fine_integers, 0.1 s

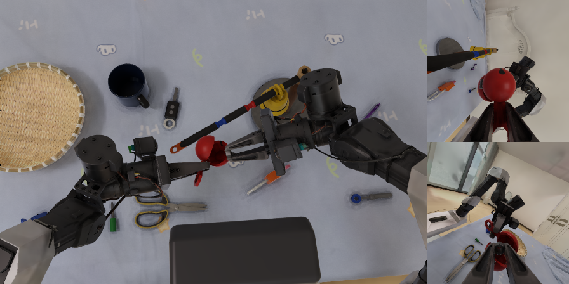R 316 -15 297, -13 96 -24, 83 24 51, 14. L 295 42 284, 10 -99 -12, -5 -13 99, 15. Camera 168 32 1002, 23 -2 -97, -8 -100 0
31598,-1485,29654,-8817,-18557,-13468,1425,29545,4207,28413,16963,377,1251,1504

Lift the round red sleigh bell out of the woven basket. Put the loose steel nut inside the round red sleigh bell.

31192,-2582,27875,-8934,-18595,-13452,0,29545,4207,28413,16963,377,1251,0
